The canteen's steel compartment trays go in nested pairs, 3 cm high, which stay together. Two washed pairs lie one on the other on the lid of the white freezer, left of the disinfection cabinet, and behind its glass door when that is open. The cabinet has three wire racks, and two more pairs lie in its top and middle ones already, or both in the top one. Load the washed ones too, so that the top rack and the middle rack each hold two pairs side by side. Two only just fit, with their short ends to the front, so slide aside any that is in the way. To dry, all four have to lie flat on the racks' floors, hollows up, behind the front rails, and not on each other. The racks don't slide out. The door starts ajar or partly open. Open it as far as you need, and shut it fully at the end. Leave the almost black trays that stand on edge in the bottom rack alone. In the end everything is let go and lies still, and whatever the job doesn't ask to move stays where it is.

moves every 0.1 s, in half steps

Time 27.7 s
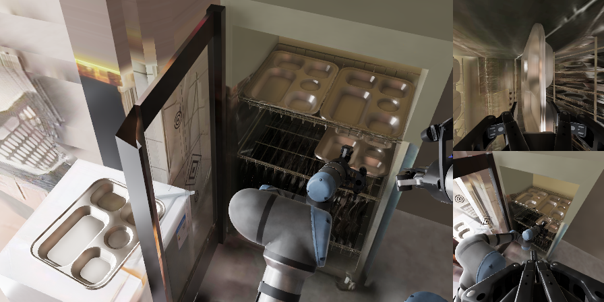C544 R587654397487567573598497520000 L608773526548542577482590461062

L508526503468500516500
L506528501468500516500
L502526500468500516500
L500526498468500516500
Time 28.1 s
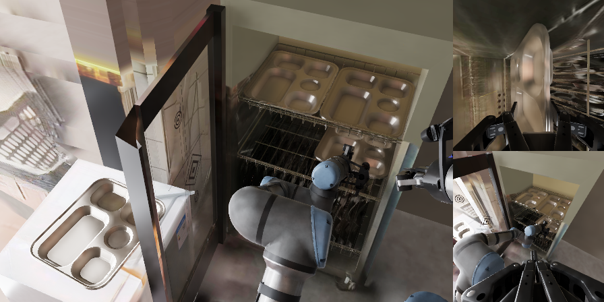C544 R587654397487567573598497520000 L609777527545555570476583450062

L499524496468500516500
L497520494470500514500
L495516491472500513500
L492508483474500513500
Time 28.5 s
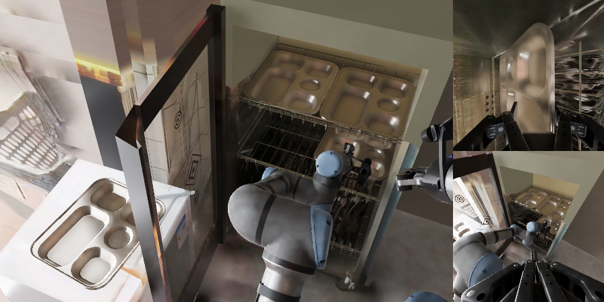C544 R587654397487567573598497520000 L609780527541565563472575440062

L487500474476500511500
L484494466481500510500
L481490459487500506500
L478492453491500505500
